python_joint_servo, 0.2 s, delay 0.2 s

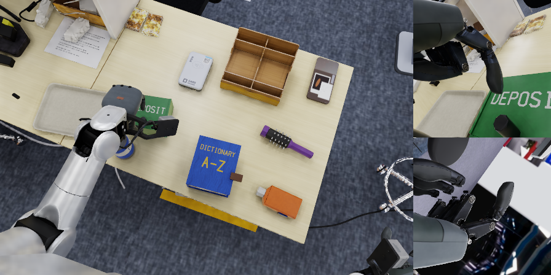R joints 6 8 -32 -88 27 -33 -40, 320 -463 177, 98 -2 -21, 14 -69 71, 102, tips 22 85 51, 6 197 128, -22 86 78, -43 102 81, -63 119 75. L joints -14 0 -9 -96 -72 -50 23, 417 249 111, -1 7 -100, -99 -14 0, 46, tips 20 -58 58, 16 -146 140, -18 -102 59, -38 -117 64, -56 -130 67. Camera 195 -10 851, 28 9 -96, 29 -96 0
right.servo_j([0.102, 0.145, -0.552, -1.532, 0.474, -0.581, -0.690])
right.gripper.move(0.102)
right.move_thumb(0.022, 0.085, 0.051)
right.move_index(0.006, 0.197, 0.128)
right.move_middle(-0.022, 0.086, 0.078)
right.move_ring(-0.043, 0.102, 0.081)
right.move_little(-0.063, 0.119, 0.075)
left.servo_j([-0.248, -0.002, -0.159, -1.674, -1.248, -0.870, 0.398])
left.gripper.move(0.046)
left.move_thumb(0.020, -0.058, 0.058)
left.move_index(0.016, -0.146, 0.140)
left.move_middle(-0.018, -0.102, 0.059)
left.move_ring(-0.038, -0.117, 0.064)
left.move_little(-0.056, -0.130, 0.067)

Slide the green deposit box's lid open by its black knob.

left.servo_j([-0.247, 0.007, -0.176, -1.552, -1.263, -0.745, 0.363])
left.gripper.move(0.045)
